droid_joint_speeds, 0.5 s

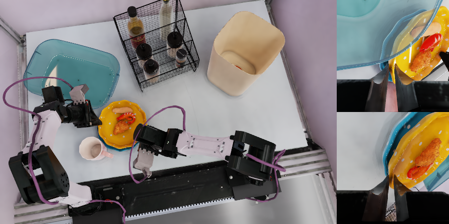R joints 64 107 65 -16 -1 -90, 225 82 51, 23 48 -85, 38 76 53, 7. L joints 8 102 61 -43 34 13, 297 255 53, 19 -54 -82, -18 -84 52, 9. Camera 25 17 1046, 26 -4 -97, -17 -99 -1

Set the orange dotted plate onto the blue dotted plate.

[0.00, 0.03, -0.03, 0.07, 0.00, -0.01, 1.00, 0.00, 0.03, -0.04, 0.09, 0.00, 0.00, 1.00]
